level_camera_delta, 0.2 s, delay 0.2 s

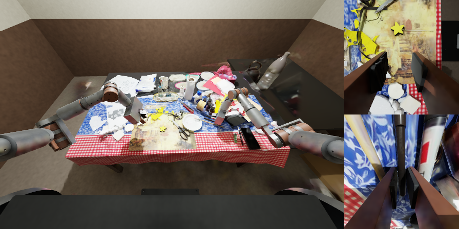R 357 752 516, 0 100 0, 44 0 90, 12. L -179 620 439, 38 93 0, 0 0 -100, 33. Base. Head 0 52. Camera 770, 1 79 61, 100 -1 0

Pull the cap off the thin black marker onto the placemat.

R500500500500500500488 L500500500500500500501 B500500500
